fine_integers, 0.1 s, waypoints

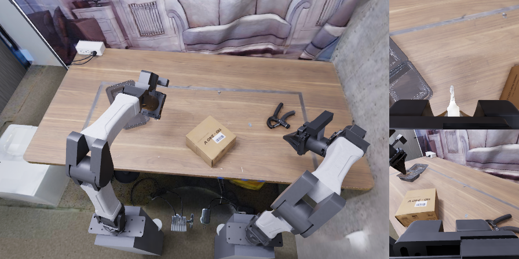R 302 -342 194, 67 63 -39, 68 -73 -1, 0. L 404 151 130, 49 -13 -86, -24 -97 1, 19. Camera -108 -33 904, 51 2 -86, 6 -100 1
30180,-34210,19419,-21703,-8380,-14235,0,40400,15117,12958,29424,-3619,8007,1896

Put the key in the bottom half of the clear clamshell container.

30252,-34302,19488,-21561,-8341,-14297,0,43624,19826,13852,29998,-513,8963,0
